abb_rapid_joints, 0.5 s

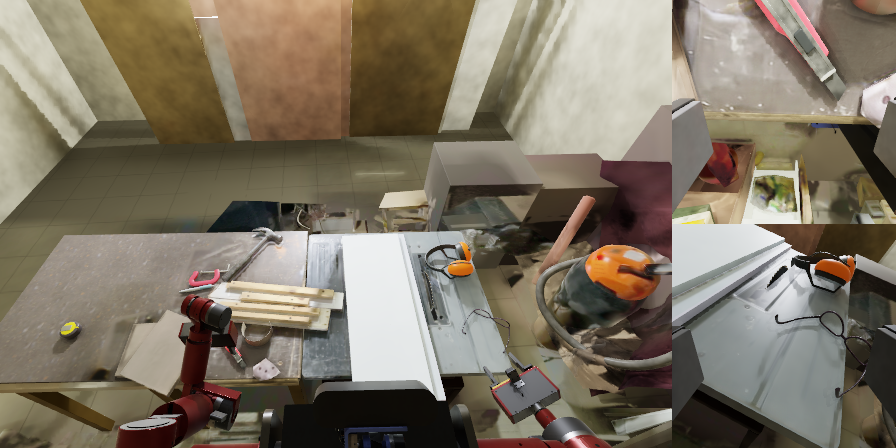R joints 52 -65 80 114 -49 -6 -134, 300 -450 138, 90 22 -37, 34 -89 30, 78. L joints -114 -90 106 -116 -10 139 -24, 373 438 128, -1 0 -100, 4 -100 0, 78. Camera -78 45 1184, 69 0 -72, -1 -100 -2
T_ROB_R: MoveAbsJ [51.8,-65.3,79.6,113.8,-49.4,-6.3,-134.5], vmax, fine, tool0;
T_ROB_R: g_MoveTo 77.8;
T_ROB_L: MoveAbsJ [-113.7,-89.7,105.5,-116.0,-9.8,139.2,-23.6], vmax, fine, tool0;
T_ROB_L: g_MoveTo 77.6;

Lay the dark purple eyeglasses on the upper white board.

T_ROB_R: MoveAbsJ [50.5,-35.8,81.8,113.0,-40.6,2.0,-122.1], vmax, fine, tool0;
